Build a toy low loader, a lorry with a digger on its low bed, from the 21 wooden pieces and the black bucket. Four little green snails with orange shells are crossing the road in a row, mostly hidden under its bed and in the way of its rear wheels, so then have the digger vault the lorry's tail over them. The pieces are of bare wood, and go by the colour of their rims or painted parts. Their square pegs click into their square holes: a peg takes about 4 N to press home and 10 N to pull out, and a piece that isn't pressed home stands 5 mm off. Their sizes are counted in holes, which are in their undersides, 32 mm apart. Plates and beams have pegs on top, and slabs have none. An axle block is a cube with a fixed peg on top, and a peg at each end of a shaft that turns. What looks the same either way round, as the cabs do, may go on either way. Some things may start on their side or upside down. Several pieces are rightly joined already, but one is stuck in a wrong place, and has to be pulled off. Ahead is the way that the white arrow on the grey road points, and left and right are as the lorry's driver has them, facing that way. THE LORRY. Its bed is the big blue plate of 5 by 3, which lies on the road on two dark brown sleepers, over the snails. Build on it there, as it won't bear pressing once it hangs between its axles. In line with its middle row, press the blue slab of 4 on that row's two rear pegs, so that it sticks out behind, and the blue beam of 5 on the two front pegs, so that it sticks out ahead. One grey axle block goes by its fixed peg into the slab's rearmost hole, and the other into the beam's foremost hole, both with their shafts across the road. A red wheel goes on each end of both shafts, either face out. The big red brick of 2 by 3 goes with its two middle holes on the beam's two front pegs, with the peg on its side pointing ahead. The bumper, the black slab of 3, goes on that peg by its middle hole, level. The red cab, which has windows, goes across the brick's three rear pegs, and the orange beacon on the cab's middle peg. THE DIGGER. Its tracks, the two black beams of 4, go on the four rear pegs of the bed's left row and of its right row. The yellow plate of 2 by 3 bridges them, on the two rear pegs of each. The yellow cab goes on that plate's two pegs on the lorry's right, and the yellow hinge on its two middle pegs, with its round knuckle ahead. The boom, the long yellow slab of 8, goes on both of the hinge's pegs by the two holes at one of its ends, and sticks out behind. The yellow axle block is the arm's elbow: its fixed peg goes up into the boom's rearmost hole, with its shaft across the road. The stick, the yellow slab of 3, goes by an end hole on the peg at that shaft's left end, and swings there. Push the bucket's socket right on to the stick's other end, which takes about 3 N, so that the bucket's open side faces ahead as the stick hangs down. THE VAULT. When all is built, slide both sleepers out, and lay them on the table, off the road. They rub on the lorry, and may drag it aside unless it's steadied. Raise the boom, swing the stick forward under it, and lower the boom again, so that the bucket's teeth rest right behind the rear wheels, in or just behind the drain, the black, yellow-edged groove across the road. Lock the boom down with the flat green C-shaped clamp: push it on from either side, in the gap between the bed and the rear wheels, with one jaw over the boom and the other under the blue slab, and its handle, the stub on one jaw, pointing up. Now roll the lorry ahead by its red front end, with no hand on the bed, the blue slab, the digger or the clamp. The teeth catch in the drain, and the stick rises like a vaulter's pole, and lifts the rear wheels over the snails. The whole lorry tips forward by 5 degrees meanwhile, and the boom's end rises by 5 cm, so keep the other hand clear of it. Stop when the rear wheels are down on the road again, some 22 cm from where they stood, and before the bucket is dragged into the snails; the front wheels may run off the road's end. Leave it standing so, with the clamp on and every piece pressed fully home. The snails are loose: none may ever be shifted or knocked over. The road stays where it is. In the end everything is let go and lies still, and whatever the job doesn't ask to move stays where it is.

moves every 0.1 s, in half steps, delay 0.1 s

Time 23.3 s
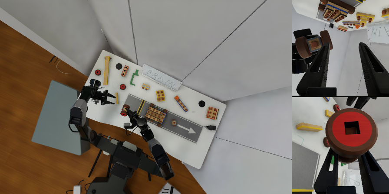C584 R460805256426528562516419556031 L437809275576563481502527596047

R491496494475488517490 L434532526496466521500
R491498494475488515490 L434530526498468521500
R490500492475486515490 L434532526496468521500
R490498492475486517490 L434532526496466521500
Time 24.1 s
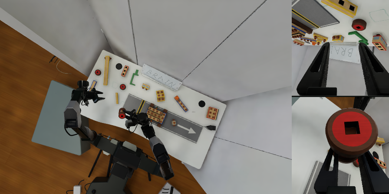C584 R454803251409526534518451585031 L413821286557582508454524585047

R491502494475486517490 L433536524494466522500
R490502492475486515490 L435536523496468521500
R489502494475486515490 L433536524494466520500
R488502492473486518490 L433538524494466520500
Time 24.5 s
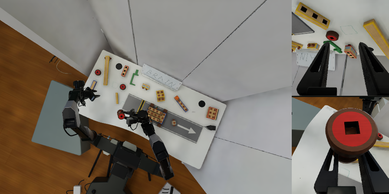C584 R451803248404520519513471595031 L400826291542589518432518571047

R491502494475486517490 L433540524494468522500
R490504492475486515490 L435540523494468522500
R491504494475486515490 L437538523494468520500
R493504497486492511490 L460526512496480511500
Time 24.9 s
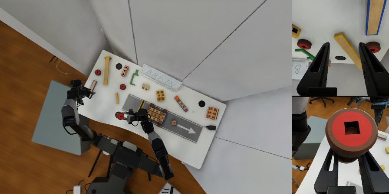C584 R449803245401510506505491600031 L388832296524594523416508554047

R493504497489492508490 L464526511496482509500
R493502493486490509490 L462526514497480513500
R491500494486490511490 L460528514495480513500
R493500495491494508490 L473522508495488507500
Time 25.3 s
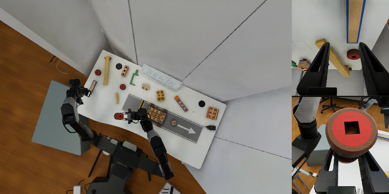C584 R447803244400504499499502600031 L382836299515596524410503544047

L485524505497494505500
L490526502497494505500
L494528501
L497528496
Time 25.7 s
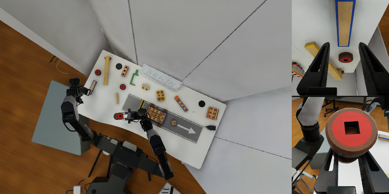C584 R447803244400503498498503600031 L379838301512596525409501541047

L497526496
L497524496
L498524498496496503500
L497522496
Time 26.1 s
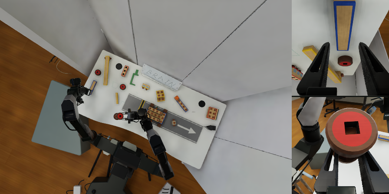C584 R447803244400503498498503600031 L379841301511596525408500540047

L499516494
L499510494
L499508496
L499508496
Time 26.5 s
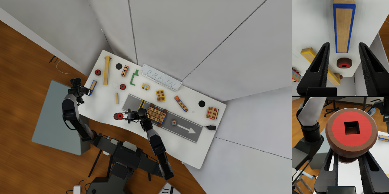C584 R447803244400503498498503600031 L379843301511596524408501539047

L499508496
L499508496
L499508496
L499508496
L499506496
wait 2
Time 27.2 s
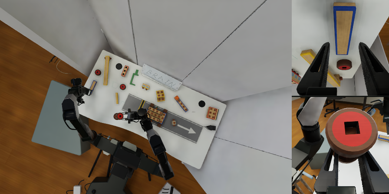C584 R447803244400503498498503600031 L379843301510597523408501539047

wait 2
L503520504502502500500
L506540507504502497500
L507550503
L504548499
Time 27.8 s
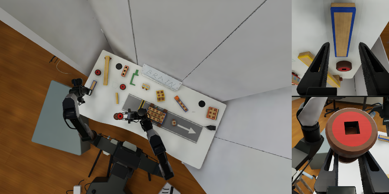C584 R447803244400503498498503600031 L379849302511596525408500540047

L502538500
L502530500
L502518500498500500460
L502508500498500500460
